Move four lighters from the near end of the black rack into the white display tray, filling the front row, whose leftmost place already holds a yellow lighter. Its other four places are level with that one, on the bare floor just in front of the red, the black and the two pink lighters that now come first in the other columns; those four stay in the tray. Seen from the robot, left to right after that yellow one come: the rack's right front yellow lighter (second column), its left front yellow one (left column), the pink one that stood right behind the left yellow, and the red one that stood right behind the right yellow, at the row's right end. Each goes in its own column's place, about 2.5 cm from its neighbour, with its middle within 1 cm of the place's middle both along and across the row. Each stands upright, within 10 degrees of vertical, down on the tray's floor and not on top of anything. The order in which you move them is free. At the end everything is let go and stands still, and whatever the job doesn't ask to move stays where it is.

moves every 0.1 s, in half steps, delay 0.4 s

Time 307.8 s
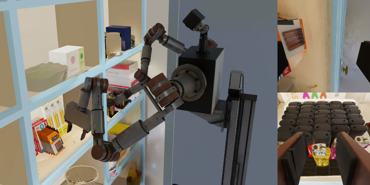C521 R458690705425559530536499593029e518592737 L424685590473595513587530461072e461678540

R524482518500496500500
R528488543
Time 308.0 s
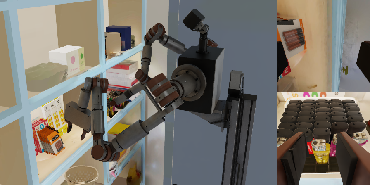C521 R459689704425559530536499593029e518592737 L424685590473595513587530461072e461678540

R529494562501496502500
R531500572
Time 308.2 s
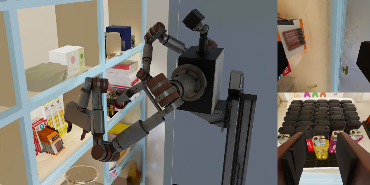C521 R462688703425559530536499593029e519590737 L424685590473595513587530461072e461678540

R533502577500496500500
R533500577
